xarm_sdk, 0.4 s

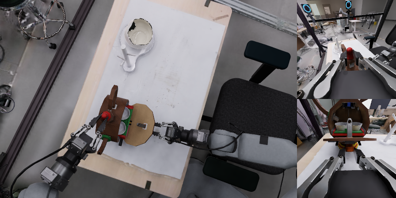R 395 -243 97, 85 40 -34, 42 -91 0, 26. L 535 -173 312, 9 -93 -35, -100 -9 -1, 18. Camera 399 -233 1037, 8 -11 -99, -78 -62 1
right.set_servo_cartesian([395.3, -242.9, 97.3, 179.7, -69.9, 25.3])
right.set_gripper_position(220)
left.set_servo_cartesian([534.7, -173.4, 311.5, -178.7, -69.8, -86.0])
left.set_gripper_position(152)

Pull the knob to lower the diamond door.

right.set_servo_cartesian([391.3, -245.4, 78.9, 180.0, -72.4, 25.0])
right.set_gripper_position(183)
left.set_servo_cartesian([534.5, -173.2, 311.6, -178.7, -69.7, -86.0])
left.set_gripper_position(113)
